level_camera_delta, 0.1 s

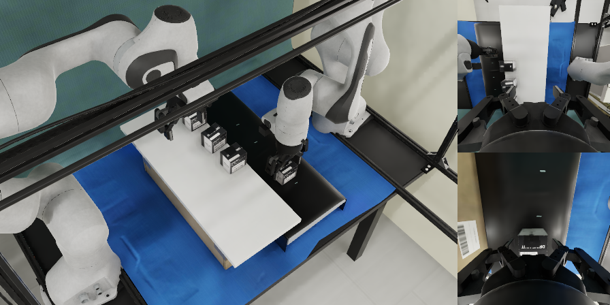R 173 1141 862, 1 100 -1, 77 0 63, 85. L -103 875 786, 1 100 0, -79 1 -62, 85. Camera 1258, 0 78 63, 100 0 0

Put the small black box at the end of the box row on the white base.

R499503502501500501500
